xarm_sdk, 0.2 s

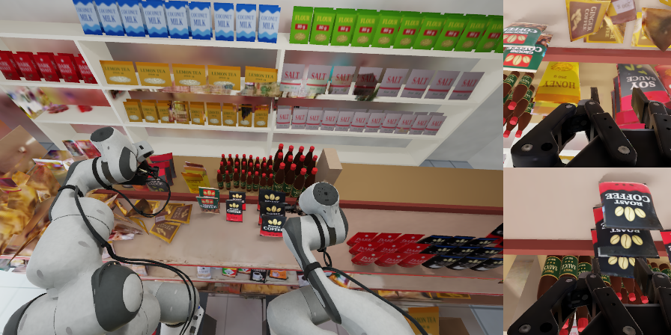R 340 -250 384, 35 0 -94, 0 100 0, 40. L 469 420 414, 26 -1 -97, 0 100 0, 40. Camera -86 -43 1155, 65 0 -76, 3 -100 3
right.set_servo_cartesian([339.9, -249.9, 384.2, -179.9, 20.3, 180.0])
right.set_gripper_position(388)
left.set_servo_cartesian([469.1, 420.2, 414.1, -179.7, 15.1, 179.9])
left.set_gripper_position(386)

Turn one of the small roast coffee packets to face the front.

finish()
